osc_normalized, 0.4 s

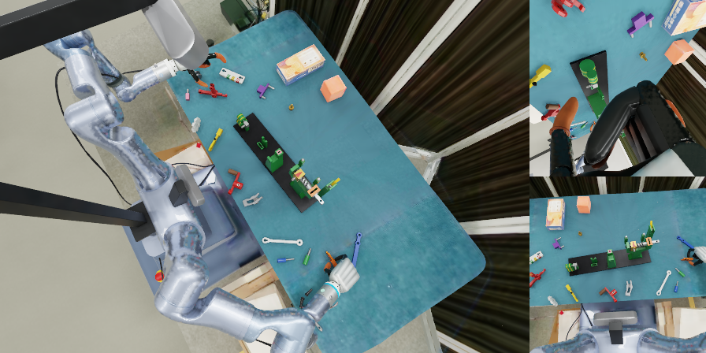R 380 -420 14, -1 67 -74, 100 2 1, 20, tips -35 95 112, -58 113 138, -43 77 79, -57 76 66, -73 78 56. L 331 386 200, 46 -63 -63, 87 16 47, 101, tips 20 67 139, 30 160 140, 30 83 80, 44 81 69, 59 84 56. Camera 197 -224 1051, 12 20 -97, 87 -50 0

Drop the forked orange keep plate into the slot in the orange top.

[-0.002, 0.009, -0.015, -0.010, 0.004, 0.000, 1.00, 0.006, 0.005, -0.011, 0.004, -0.022, -0.008, 0.000, 0.000, 0.000, 0.000, 0.000, 0.000, 0.000, 0.000, 0.000, 0.000, 0.000, 0.000, 0.000, 0.000, 0.000, -1.00, 0.000, 0.000, 0.000, 0.000, 0.000, 0.000, 0.000, 0.000, 0.000, 0.000, 0.000, 0.000, 0.000, 0.000, 0.000]
